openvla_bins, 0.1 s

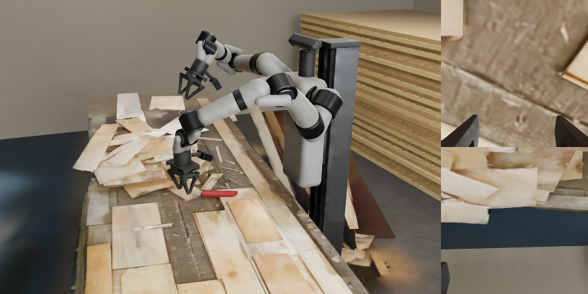R -133 -196 1909, -51 86 9, 34 30 -89, 89. L -118 134 1686, 3 93 37, 64 27 -72, 47. Camera 781, 0 -94 -34

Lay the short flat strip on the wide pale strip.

128 128 128 128 128 128 252 130 123 137 136 120 120 144
